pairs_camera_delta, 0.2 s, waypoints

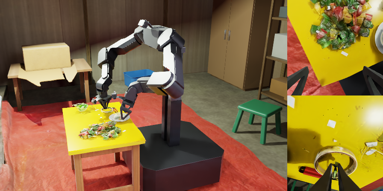R -270 84 2028, 8 89 44, -78 -22 59, 10. L -112 109 1673, -33 88 35, 9 -34 93, 99. Base. Camera 807, 0 -94 -34

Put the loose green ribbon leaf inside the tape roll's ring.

R: position x=+0 y=+2 z=+0 grip=-5 | L: position x=+0 y=+0 z=+0 grip=+1 | base forward=+0 left=+0 turn_left=+0.0
